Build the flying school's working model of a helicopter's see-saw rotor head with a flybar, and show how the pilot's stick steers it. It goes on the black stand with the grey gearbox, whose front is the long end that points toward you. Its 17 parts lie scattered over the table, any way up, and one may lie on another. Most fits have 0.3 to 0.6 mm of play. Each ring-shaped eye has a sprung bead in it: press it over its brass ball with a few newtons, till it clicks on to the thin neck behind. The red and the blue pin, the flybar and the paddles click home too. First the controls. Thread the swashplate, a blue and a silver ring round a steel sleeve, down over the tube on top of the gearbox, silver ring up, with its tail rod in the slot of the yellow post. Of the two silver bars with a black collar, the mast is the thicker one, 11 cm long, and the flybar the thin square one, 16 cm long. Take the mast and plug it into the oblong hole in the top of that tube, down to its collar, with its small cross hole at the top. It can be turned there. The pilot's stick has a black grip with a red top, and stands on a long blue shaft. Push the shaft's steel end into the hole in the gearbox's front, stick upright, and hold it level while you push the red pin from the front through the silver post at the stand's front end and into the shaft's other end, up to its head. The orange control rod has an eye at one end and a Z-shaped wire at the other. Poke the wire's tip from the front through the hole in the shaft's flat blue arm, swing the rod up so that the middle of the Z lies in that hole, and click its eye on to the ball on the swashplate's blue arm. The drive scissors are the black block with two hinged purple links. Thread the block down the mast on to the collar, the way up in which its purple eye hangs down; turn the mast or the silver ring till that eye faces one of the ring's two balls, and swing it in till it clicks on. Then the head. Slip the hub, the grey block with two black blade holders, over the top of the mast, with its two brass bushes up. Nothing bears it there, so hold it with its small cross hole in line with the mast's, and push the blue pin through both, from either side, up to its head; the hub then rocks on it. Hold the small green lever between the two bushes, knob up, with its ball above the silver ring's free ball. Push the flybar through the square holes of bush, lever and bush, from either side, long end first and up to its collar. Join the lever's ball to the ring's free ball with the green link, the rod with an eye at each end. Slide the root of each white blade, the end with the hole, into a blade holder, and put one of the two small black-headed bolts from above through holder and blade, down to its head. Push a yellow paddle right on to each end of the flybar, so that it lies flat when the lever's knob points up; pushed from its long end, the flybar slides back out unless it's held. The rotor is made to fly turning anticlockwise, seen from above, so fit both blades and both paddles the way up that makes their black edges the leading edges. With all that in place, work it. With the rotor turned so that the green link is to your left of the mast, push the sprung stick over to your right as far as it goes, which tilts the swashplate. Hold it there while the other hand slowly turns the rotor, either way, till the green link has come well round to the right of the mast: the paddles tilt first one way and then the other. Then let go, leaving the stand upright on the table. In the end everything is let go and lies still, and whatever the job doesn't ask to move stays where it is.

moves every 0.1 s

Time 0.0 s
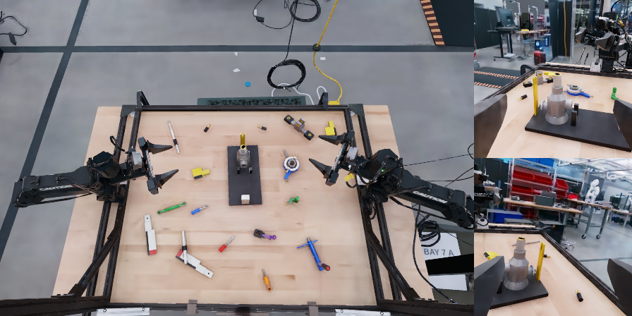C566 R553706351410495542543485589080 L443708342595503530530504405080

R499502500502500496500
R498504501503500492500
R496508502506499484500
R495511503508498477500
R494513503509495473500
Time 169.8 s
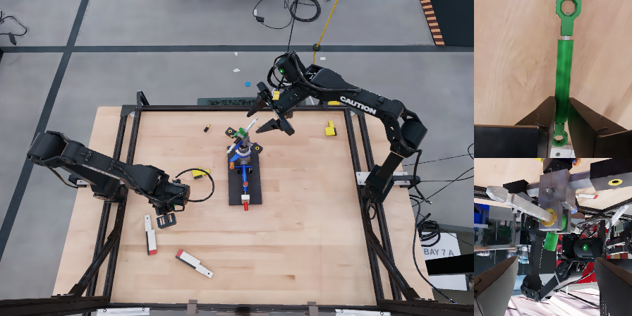C566 R504690362421548463542498409065 L434744312504600494532493405009

R500499500500500500519 L544508504487499480492
R500500500500500500507 L552503510488500474492
L553499515490501472492
L549492523493502471492
L546488528496502470492
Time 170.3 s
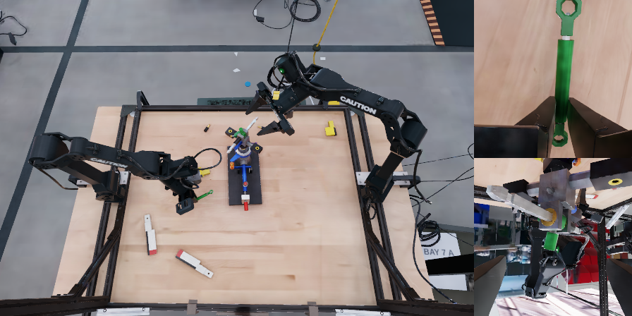C566 R504690362421548463542498409078 L458743320546585477520464409009

L540482533500502469492
L534479535503502470492
L525475537507502471492
L520473539510501471492
L513472538512501473492
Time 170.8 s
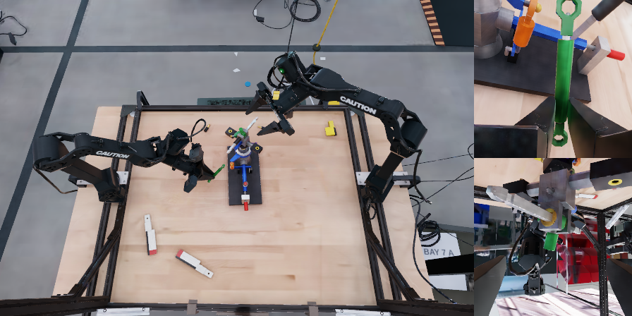C566 R504690362421548463542498409078 L473732338582553481499468405009

L507471536514501475492
L502475530514500479492
L501479526513500483492
L506483521510499487492
L512485519508497489492
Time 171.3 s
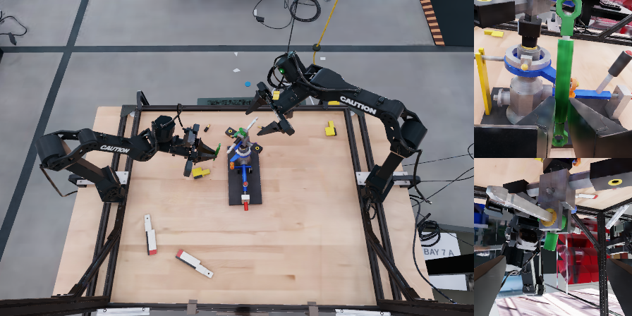C566 R504690362421548463542498409078 L475721352595528490492490401009

L518487518507496489492
L522487519507495489491
L517490515505495492491
L512493510504497494491
L505498505501498497491
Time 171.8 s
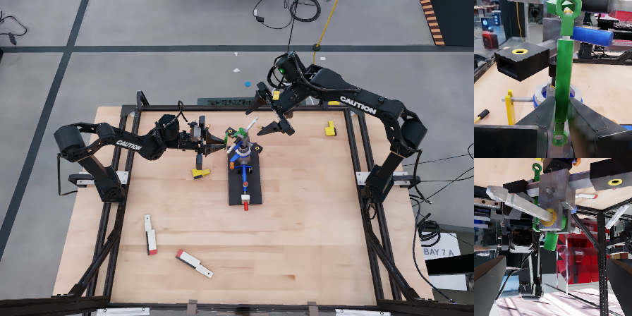C566 R504690362421548463542498409078 L483717359599515499499500400009

L502499502
hold
hold
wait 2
L500502499501500501491
L500505499501499502491
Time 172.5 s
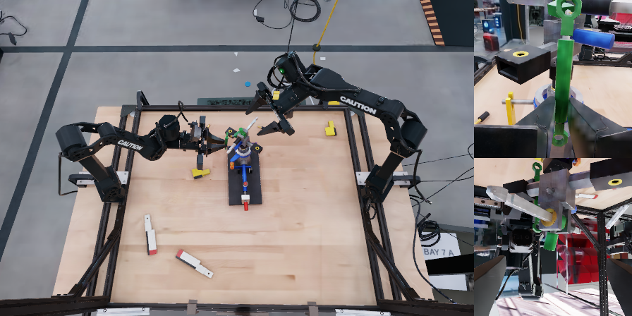C566 R504690362421548463542498409078 L484717359599515499499500400009

L500505499501499503491
L499505499501499503491
L499503500
hold
hold
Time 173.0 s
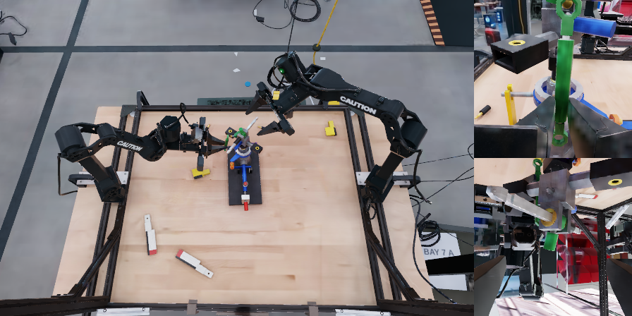C566 R504690362421548463542498409078 L483719359598518500500501400009

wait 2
L500500500500499500491
hold
L501500500
L502499500
L504498500
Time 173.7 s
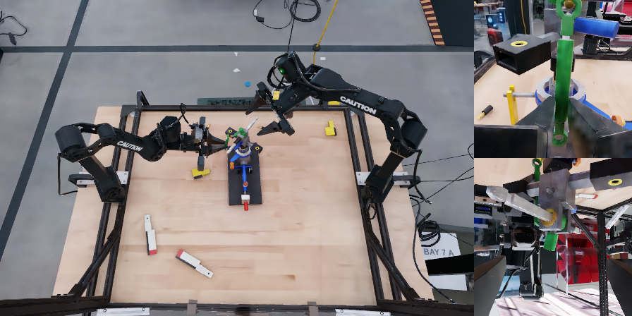C566 R504690362421548463542498409078 L484719359598518502501501400009

L506498500
L507498500
L506498501
L505499501
L505499500
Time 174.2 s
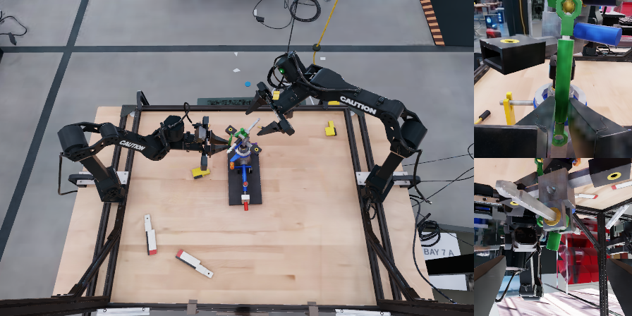C566 R504690362421548463542498409078 L487718359598518501501502400009

L505499500
L504498500
L503499500
L503499500
L502499500
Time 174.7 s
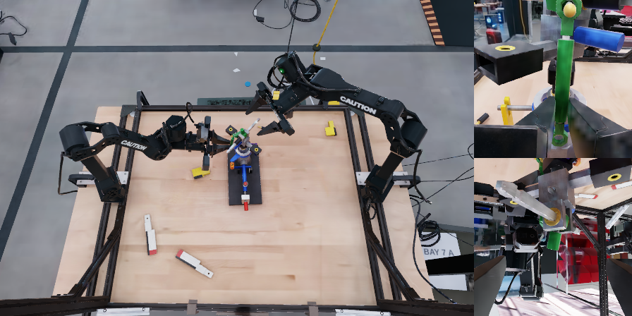C566 R504690362421548463542498409078 L488717359598518501501502400009

hold
hold
hold
hold
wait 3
L499497501501502501491
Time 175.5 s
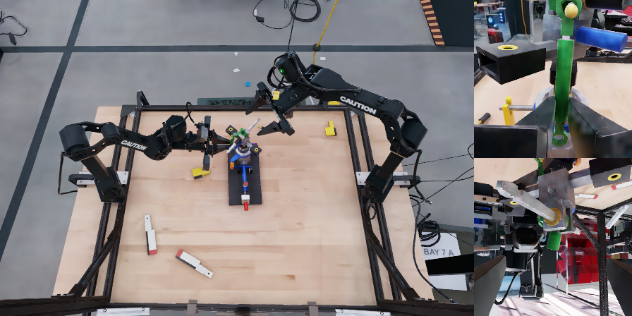C566 R504690362421548463542498409078 L488717359598518502502501400009

L499494501501505502491
L500496500501504500491
L502498501500502496491
L503499500500500493491
L504499500499500492491
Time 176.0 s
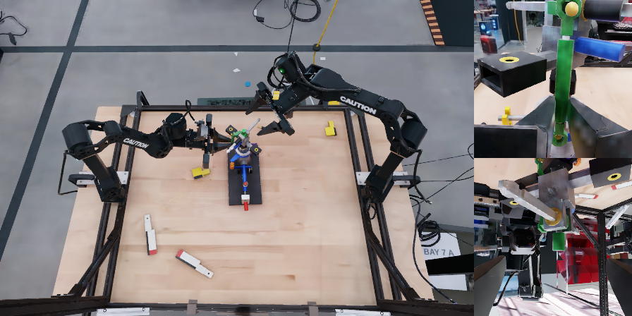C566 R504690362421548463542498409078 L489716359599513497497502400009

L504500499499500494491
L503500500499500495491
L503499500499500495491
L501500500500500496491
hold
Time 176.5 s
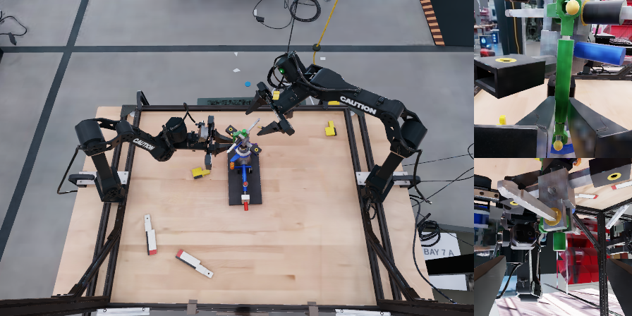C566 R504690362421548463542498409078 L491716359600505497497501400009

hold
hold
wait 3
L500500500500500500517
L500500500500500500517
L500500500500500500514
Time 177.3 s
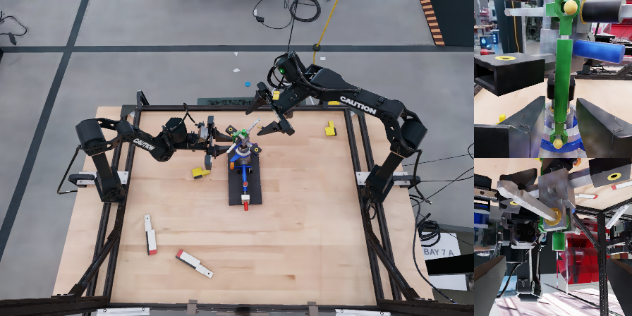C566 R504690362421548463542498409078 L491716359600505497497501400023

hold
hold
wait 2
R499500498504497501500 L496499500
R498500496507495502500 L490500500
R496499492515490504500 L483500501
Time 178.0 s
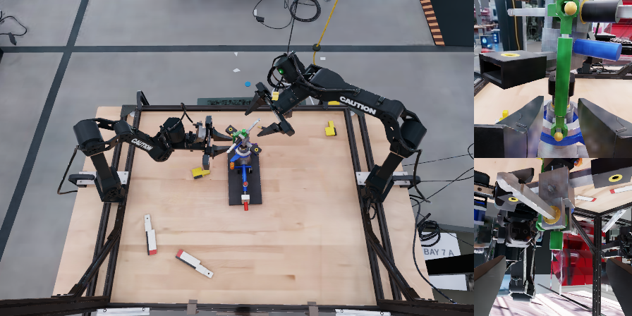C566 R503689360422549462546505412078 L488716359600505497497501400025

R494501490520487506500 L478500500
R493500487524483507495 L480500495500501502511
R493501487525483507495 L484500491499502503511
R493500487525482508495 L488501482498504507516
R493501486524482508500 L490502474497506510510
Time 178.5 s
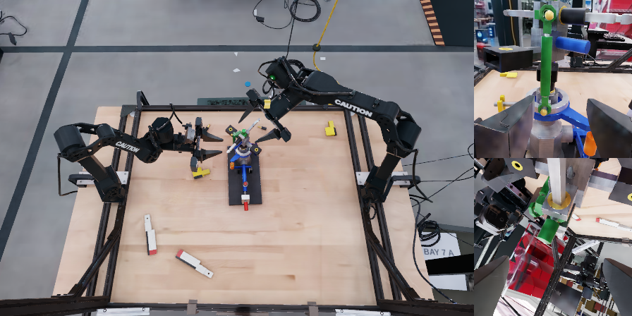C566 R500690354426555461566544439072 L480716355599511494494499400041

R494501486524481507500 L490504469496507512511
R495501486524481507500 L488505468496507512506
R495500486524481508500 L492508470497507512500
R495501486523480508500 L496510473498506511500
R496501485523480508494 L502515469498507513500
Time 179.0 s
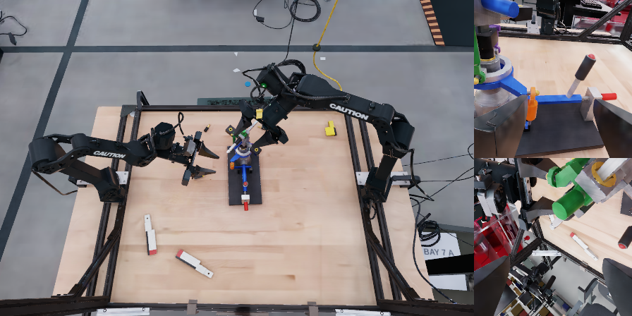C566 R498690348431561460571568481072 L476719341594529482483492402049

R496501486523480508494 L506519465498508515500
R496501486523479508494 L505524458499510517500
R496500486522479508500 L502527453500511519500
R498500485522479508500 L496527450503512521500
R498501486521478508500 L491526451504513521500
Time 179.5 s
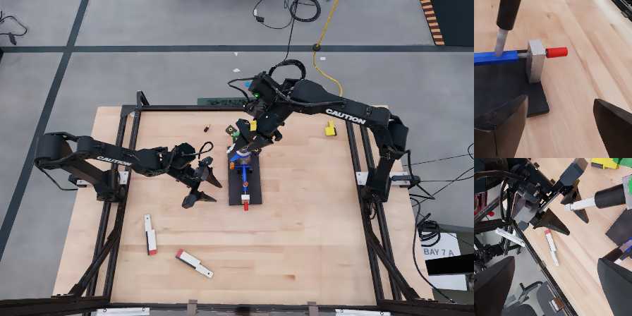C566 R496691339438567460555574539064 L476732317573559466469484406049

R498501486521478508500 L483525452506513521500
R498501485521478508500 L479523453508514520500
R499501485521478508494 L473521455510515520500
R499501485520477508494 L469519458512515519500
R499500486520477508495 L462517462514516519500
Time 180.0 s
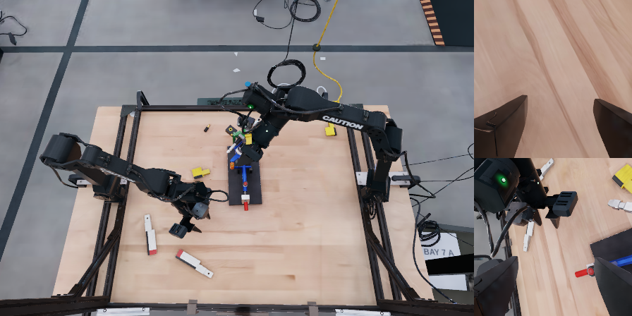C566 R495691333443572460524561575059 L465742296542583462453484413049

R500500487520477508500 L458514466515518519500
R501501486519476508500 L455510472517518518500
R501501485519476508500 L454507476518519516500
R500500486519476508495 L454502482519519514500
R501501485518475508495 L454499486519520513500
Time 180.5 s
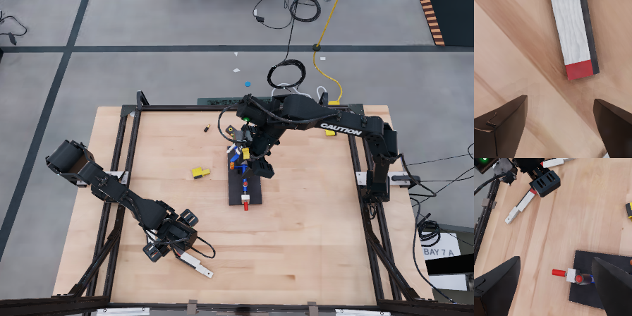C566 R496691325450577461476531592054 L440746282503599486429492431049

R501501486518475508495 L455495492520520511500
R502501487518476508500 L456492496520520510500
R502500487516477507500 L462489500519519509500
R502500488514478506500 L468488502517518507500
R499505489510482504500 L479490502512513504500
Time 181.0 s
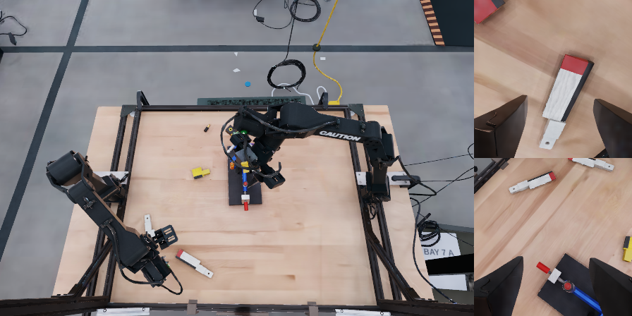C566 R496691318455581462438502579051 L421741281488598519410498456049

R497508488506486503500 L486494501508508502500
R494516484501489502500 L495497500504503501500
R492521480498489501500
R490526478496488500500
R491527477495488500500
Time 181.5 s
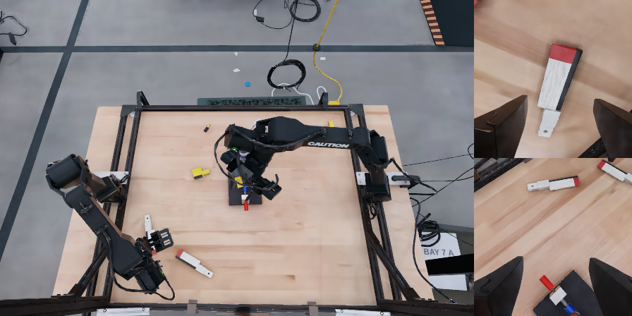C566 R494699310461580455425500566051 L419740280488596524408499460049

R494520483496491501500
R496513489498494500500
R499506495
R499502499
hold
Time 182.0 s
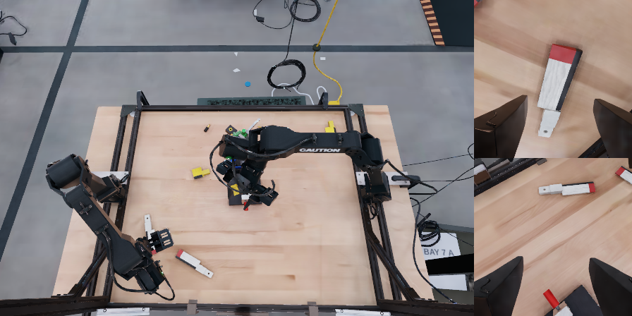C566 R492705305465578448419503558051 L419740280488596524408499460049

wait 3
L499502503500502500500
L499504506499504500500
L497508511499509500500
L496511514500512500500
L495516516500512500500
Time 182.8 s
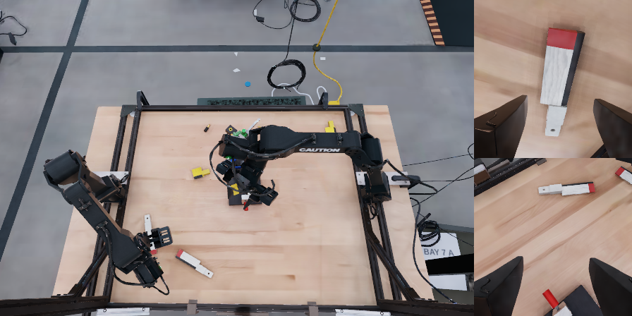C566 R492705305465578448419503558051 L418743285491596526404498472049

L496519515500510499500
L497519511500506499500
L499518508500503500500
L499515505
L499511503
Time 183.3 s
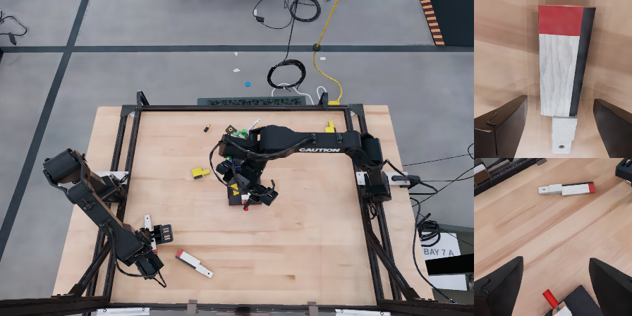C566 R492705305465578448419503558051 L417751290493596526402498480049

L500507501
L500505501
L500503501500500500460
L499501501500500500460
L499500501500500500463
